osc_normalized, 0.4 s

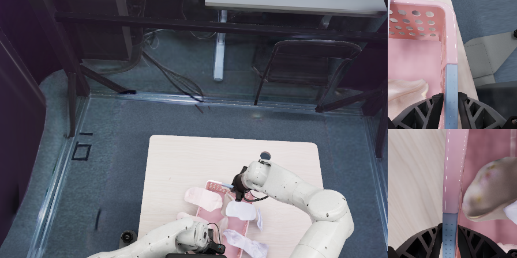R 451 -149 76, 12 32 -94, -97 24 -5, 13. L 171 -76 77, -17 -37 -92, -97 24 8, 14. Camera -8 16 1398, 48 0 -88, 4 -100 2

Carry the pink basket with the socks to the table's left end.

[0.006, 0.007, 0.018, -0.002, -0.009, -0.003, 1.00, 0.002, 0.003, 0.016, 0.002, -0.008, 0.000, 1.00]
